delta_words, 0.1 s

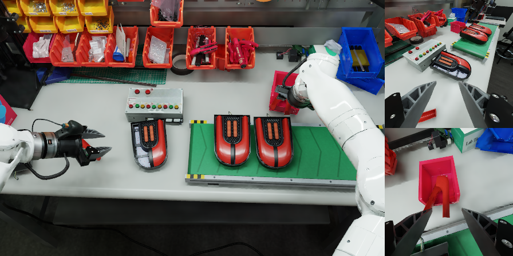R 299 868 674, 6 89 45, 93 11 -34, 60. L -295 842 518, 68 61 39, 50 0 -87, 44. Camera 965, -3 83 56, 100 4 0

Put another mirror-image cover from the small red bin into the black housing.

R left 2 up 1 tipaway 0 close 3 L right 0 tipaway 0 open 1
